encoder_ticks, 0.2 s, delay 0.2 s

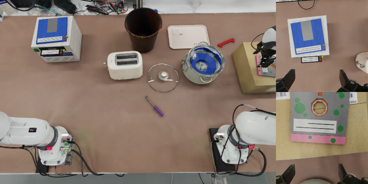R joints -16 -10 -6 -143 -1 135 74, 422 -688 201, 0 0 -100, -100 6 0, 85. L joints -3 -1 -3 -87 3 93 -3, 572 491 513, 12 4 -99, -3 -100 -4, 85. Camera -94 17 1061, 35 0 -94, -1 -100 -1
1869,1932,1979,417,2032,3578,2892,85,2009,2031,2011,1053,2083,3110,2011,85

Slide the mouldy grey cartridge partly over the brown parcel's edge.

1855,1994,1970,423,2035,3629,2924,84,2009,2031,2011,1053,2083,3110,2011,85
